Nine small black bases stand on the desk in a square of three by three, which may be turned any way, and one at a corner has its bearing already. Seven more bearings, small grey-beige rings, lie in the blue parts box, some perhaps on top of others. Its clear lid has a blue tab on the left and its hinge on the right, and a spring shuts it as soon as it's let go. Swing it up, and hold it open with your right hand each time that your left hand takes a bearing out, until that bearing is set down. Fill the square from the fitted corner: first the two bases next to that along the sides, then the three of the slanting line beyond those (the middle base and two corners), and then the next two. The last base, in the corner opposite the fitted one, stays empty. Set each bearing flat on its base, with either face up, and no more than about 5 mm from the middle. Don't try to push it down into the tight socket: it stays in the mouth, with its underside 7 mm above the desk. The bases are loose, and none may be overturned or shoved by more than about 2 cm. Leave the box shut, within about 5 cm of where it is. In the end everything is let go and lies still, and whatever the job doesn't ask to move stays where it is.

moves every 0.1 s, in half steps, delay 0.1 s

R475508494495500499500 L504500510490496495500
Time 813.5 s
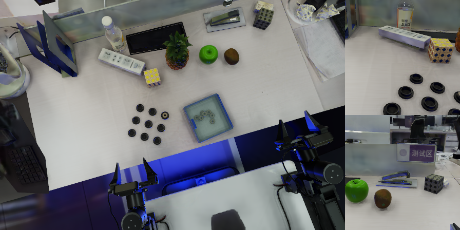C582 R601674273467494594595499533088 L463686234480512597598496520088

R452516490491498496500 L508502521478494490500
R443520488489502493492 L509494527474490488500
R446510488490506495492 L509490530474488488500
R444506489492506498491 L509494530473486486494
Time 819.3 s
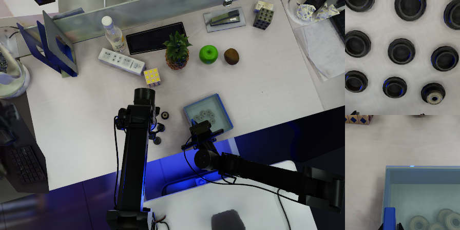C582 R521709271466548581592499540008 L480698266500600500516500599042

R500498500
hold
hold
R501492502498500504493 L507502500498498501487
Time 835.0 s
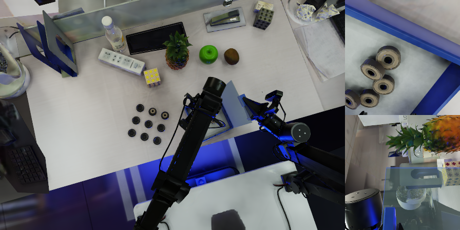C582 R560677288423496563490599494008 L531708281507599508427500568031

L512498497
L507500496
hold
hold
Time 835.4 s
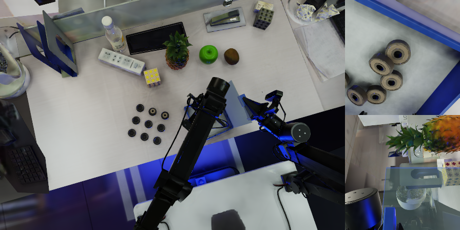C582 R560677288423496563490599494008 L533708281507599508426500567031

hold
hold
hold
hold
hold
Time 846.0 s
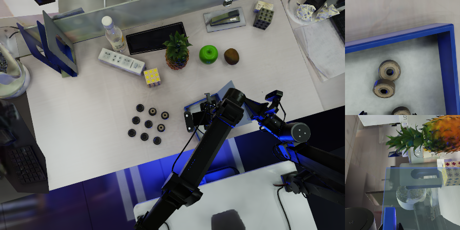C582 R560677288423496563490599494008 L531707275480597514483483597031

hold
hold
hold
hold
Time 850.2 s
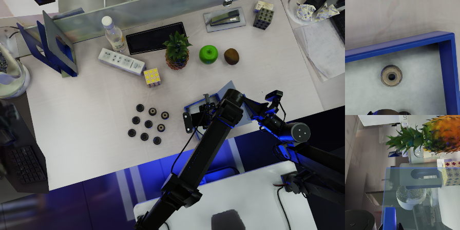C582 R560677288423496563490599494008 L527707274480597510479485597020

L433490525511476479490
L438494521508476479490
L442498517508478479490
L440498518508478479490
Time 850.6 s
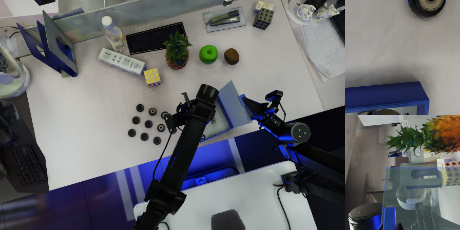C582 R560677288423496563490599494008 L514708276488599511464485592020

L440494520509478480490
L439496519509478480490
L438496517506478480490
L439496519506478480490
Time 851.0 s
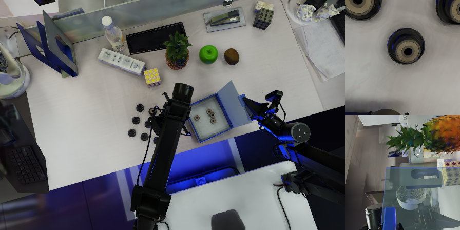C582 R560677288423496563490599494008 L502708278497599513449487585020

L439496519508478479490
L438496517509478480490
L439496519509478480490
L439496519507478481490
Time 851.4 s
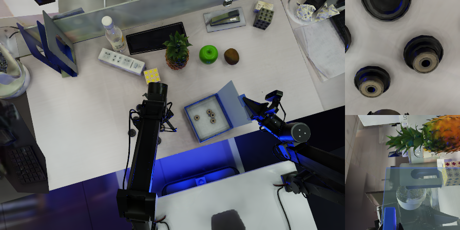C582 R560677288423496563490599494008 L489710281506599516436492576020

L439496519506478480490
L438496517508478479490
L444498516507480481490
L463496513506486487490
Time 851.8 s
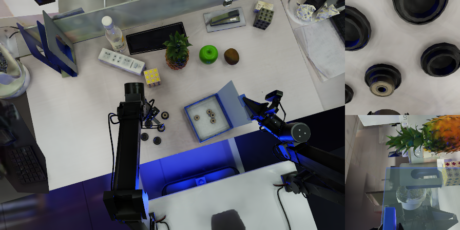C582 R560677288423496563490599494008 L475710283516597520423499564020

L472504512505494492490
L478512511
L474514511
L477508509
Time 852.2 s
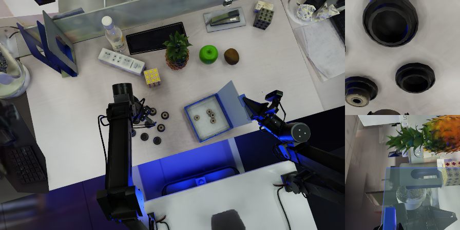C582 R560677288423496563490599494008 L471712284518596521422501562020

L487508510
L492510510
L494512509
L493512507
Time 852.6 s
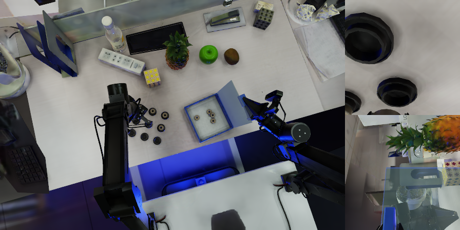C582 R560677288423496563490599494008 L468714285518596522421501562020

L494512506
L493512507
L496508505
L499502505
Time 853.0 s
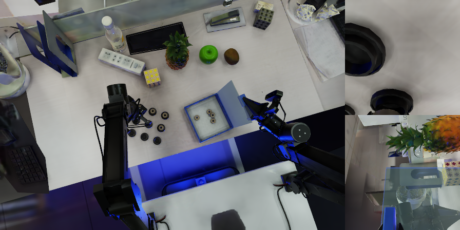C582 R560677288423496563490599494008 L467717285518596521422501562020

L500498504
L500498504
L500498504
L500498504
L500498504
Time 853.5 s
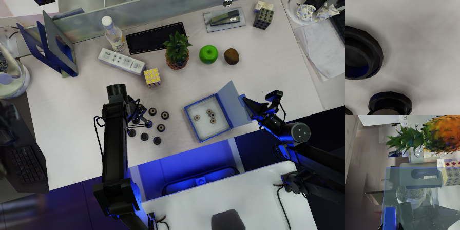C582 R560677288423496563490599494008 L467717285518596522422501562020

hold
hold
L499504503
L498508504
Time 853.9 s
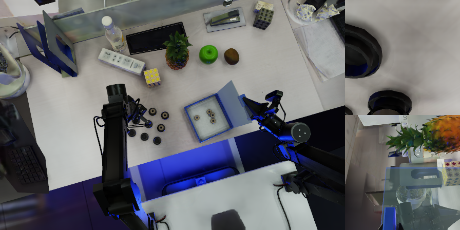C582 R560677288423496563490599494008 L467717285519596522422501562020

L498506501500500500514
L500502500500500500512
L499490498500500500508
L499478498
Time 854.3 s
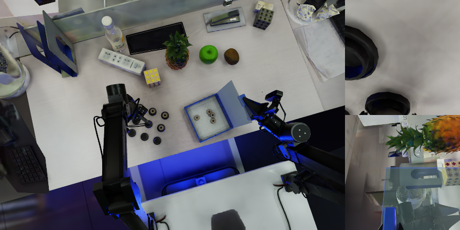C582 R560677288423496563490599494008 L467717286519595523422501563031

L522452494497514507500
L548432490496528512500
L566442485494534513500
L573464481493532511500
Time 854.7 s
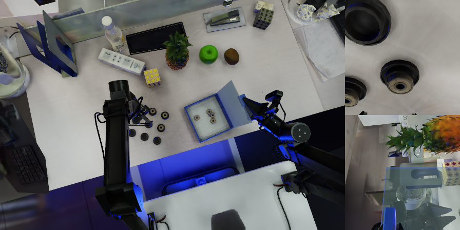C582 R560677288423496563490599494008 L472709285518596520429499570031

L566488478491528512500
L566494481494528513500
L567498483494528513500
L567500483496528512500
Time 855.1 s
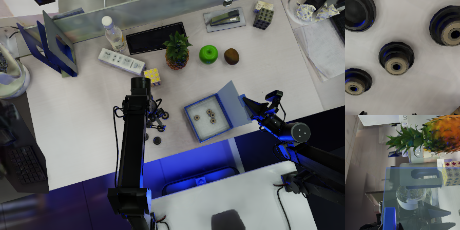C582 R560677288423496563490599494008 L486706283515598513444498583031

L565504484494526513500
L565504484494526513500
L565504484494528513500
L567502483494528513500
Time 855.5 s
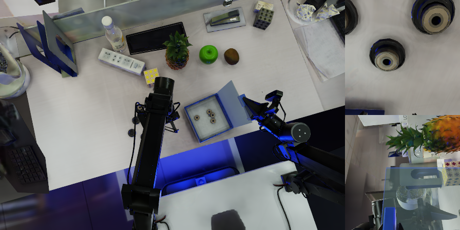C582 R560677288423496563490599494008 L501707280510599508462497592031

L565502484494528513500
L567502483494528513500
L558504483494524513500
L549504484496520512500
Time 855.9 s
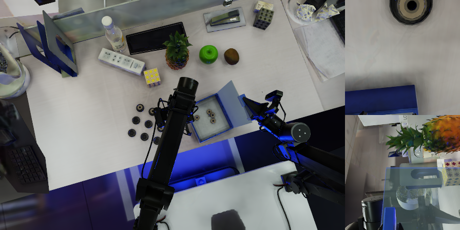C582 R560677288423496563490599494008 L513707278506600504477498597031

L537502487495516510500
L518500491497510507500
L514500492497510507500
L513500494498510508500
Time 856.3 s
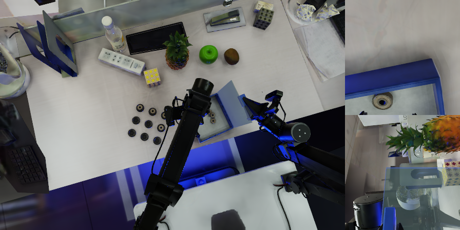C582 R560677288423496563490599494008 L520707277503600502487499599031

L519502493498510508500
L516502492497508507500
L510500494499506505500
L507500493499506505500
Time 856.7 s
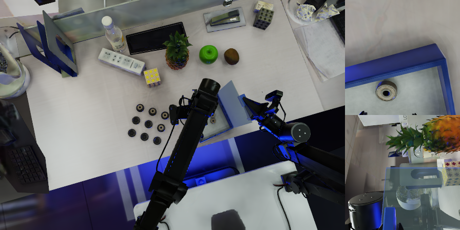C582 R560677288423496563490599494008 L524707276501600501492499600031

L510500494499506505500
L510500494499506505500
L504500495499504505500
hold
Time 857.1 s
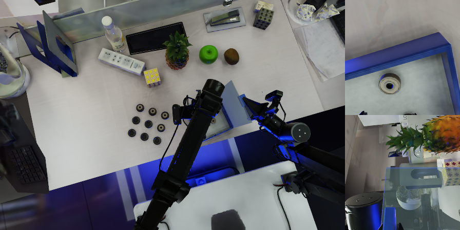C582 R560677288423496563490599494008 L526707275500600500495500600031

L496500498
L496500498
L496500498
hold
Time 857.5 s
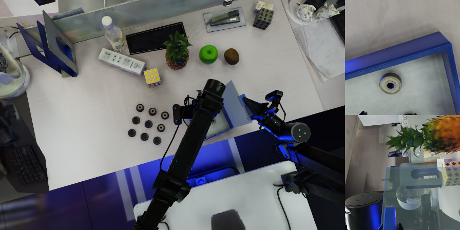C582 R560677288423496563490599494008 L526707275499600500496500600031

hold
hold
hold
L498530501
L498558501
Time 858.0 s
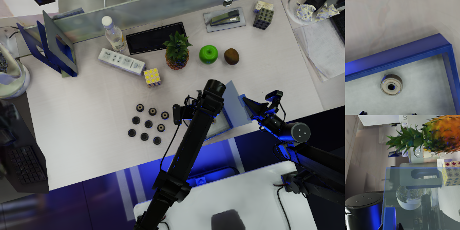C582 R560677288423496563490599494008 L526708275498600499496500600031

L500554504
L502532508
L501516506
L499510503
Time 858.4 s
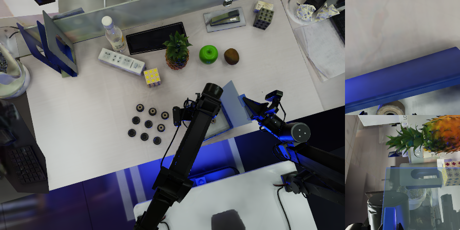C582 R560677288423496563490599494008 L526717275498600499496501600031

L498506504500500500480
L498504501500500500480
L498502501500500500488
L498502501500500500491
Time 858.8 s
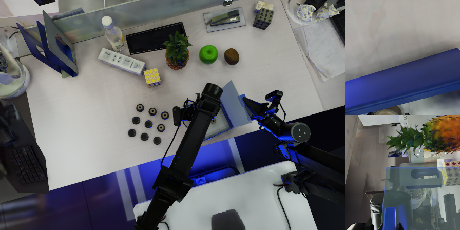C582 R560677288423496563490599494008 L526717275498600499496501600021

L498488501500500500491
L498474501500500500491
L497442499
L496418498
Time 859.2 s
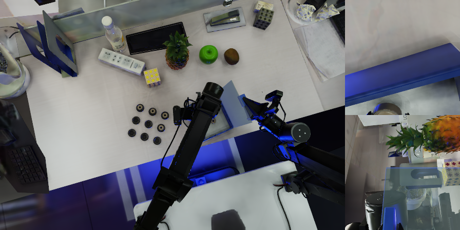C582 R560677288423496563490599494008 L526713276498600500496500600021

L495442496
L496480493
L497502495
hold
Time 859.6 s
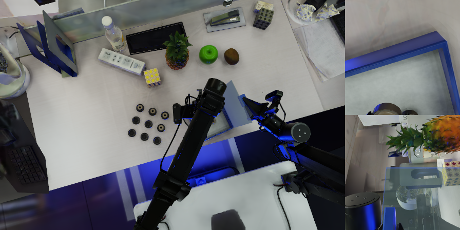C582 R560677288423496563490599494008 L526705275498600500496500600021

hold
hold
L472502496502492499490
L444506492501486497490
L427500495502480496490
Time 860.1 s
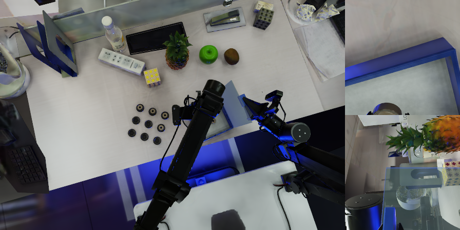C582 R560677288423496563490599494008 L523707274497600498495502600021

L426496501505480497490
L428500497505482497490
L430502493505482497490
L430502496504482495490
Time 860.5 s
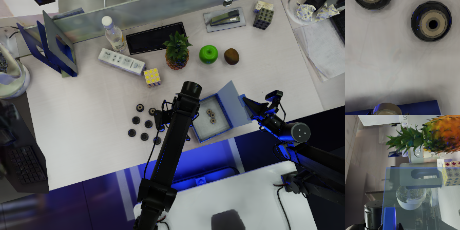C582 R560677288423496563490599494008 L506708272498600498480501598021

L430502496504482495490
L430502493502482496490
L430502493503482498490
L430502493503482498490
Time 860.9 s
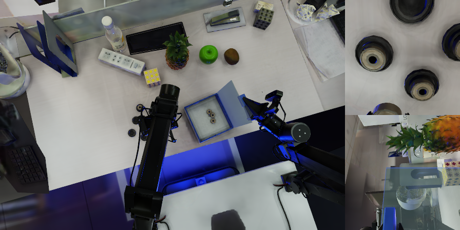C582 R560677288423496563490599494008 L491709270499600498468501595021

L436502495503484498490
L458500497502490496490
L469506500
L476512498
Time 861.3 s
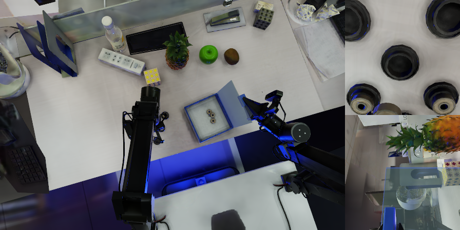C582 R560677288423496563490599494008 L482711269500600499461501592021

L473514498
L479508501
L488508503
L492508502
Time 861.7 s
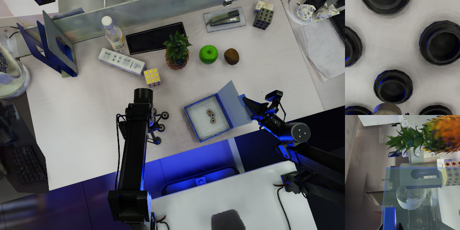C582 R560677288423496563490599494008 L477713269500600499460501592021

L496510500
L496512500
L493512500
L493512500
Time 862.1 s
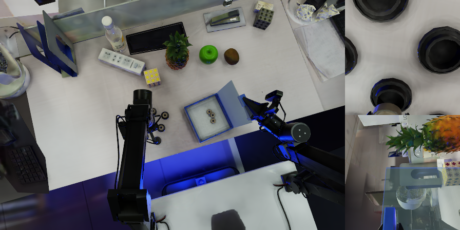C582 R560677288423496563490599494008 L477715268500600499461501592021

L496508500
L499504503
hold
hold
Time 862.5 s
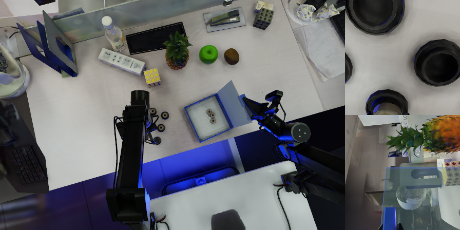C582 R560677288423496563490599494008 L475716268501600499461501592021

hold
L505506501
L507510500
L506508499500500500514
L504504500500500500511
L504490500500500500507
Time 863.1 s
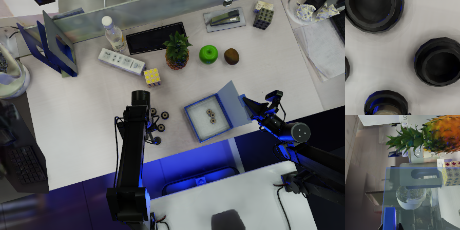C582 R560677288423496563490599494008 L476717269501600500461500592027

L502478499
L526452500503494498500
L552430501505488497500
L571438501507486496500
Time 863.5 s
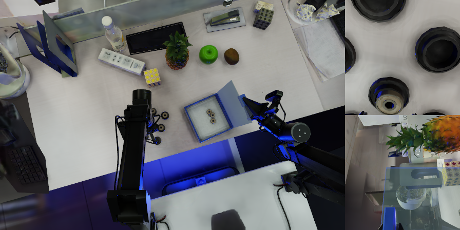C582 R560677288423496563490599494008 L480711269501600502459499591031

L573460500504484495500
L569484498502484496500
L571492501504486495500
L572498503505486497500
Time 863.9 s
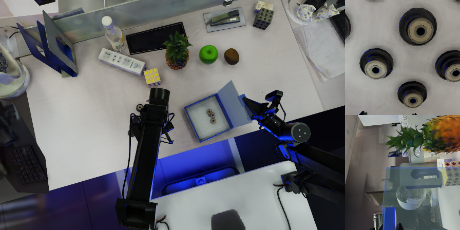C582 R560677288423496563490599494008 L492706269503600504453498589031

L571498506507486496500
L571500506505484497500
L570502507505484497500
L570502507505486497500
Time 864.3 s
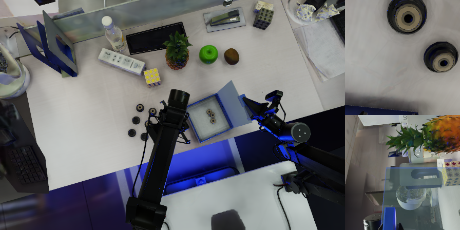C582 R560677288423496563490599494008 L506706270504600507447496585031

L570502507505486497500
L570500507505486497500
L570500504505486497500
L569500505505486497500
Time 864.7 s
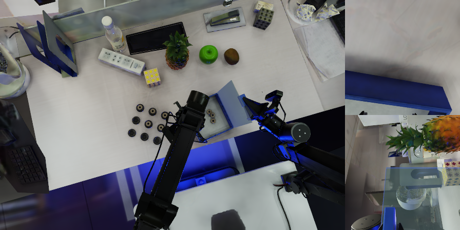C582 R560677288423496563490599494008 L519706270506599510442495581031

L570502507505484497500
L564502505505486497500
L554500504505488497500
L544500506505490497500
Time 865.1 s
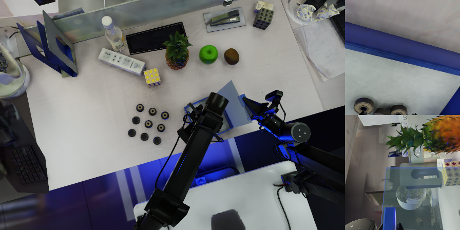C582 R560677288423496563490599494008 L532707271506599513436494577031

L526500505503492498500
L521500504502494499500
L521498504502494499500
L523500500
